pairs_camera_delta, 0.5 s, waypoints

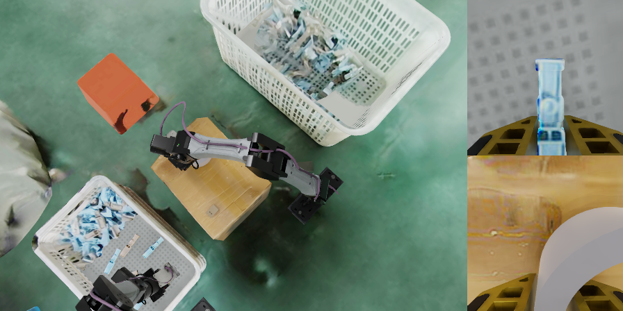R -165 11 1220, -9 14 99, 71 -69 16, 18. L -263 462 1300, 27 6 96, 59 77 -22, 18. Camera 1506, 0 -26 -97

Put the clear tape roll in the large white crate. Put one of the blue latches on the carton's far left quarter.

R: position x=+95 y=-40 z=-132 rotation rx=+1.0 ry=+1.2 rz=+10.9 grip=-18 | L: position x=-2 y=-45 z=-131 rotation rx=+0.1 ry=-0.2 rz=-2.1 grip=-18
